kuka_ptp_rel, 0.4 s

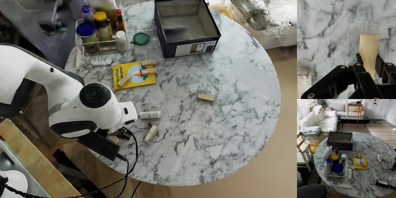R joints 0 11 -19 -152 16 164 -49, 391 -162 38, 0 -1 -100, -23 97 -1, 25. Camera 300 -388 774, 35 29 -89, 64 -77 1

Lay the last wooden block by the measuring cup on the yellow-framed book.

PTP_REL {A1 1.02, A2 6.92, A3 6.02, A4 16.09, A5 -0.89, A6 -8.86, A7 -7.60}
GRIP(0.1)
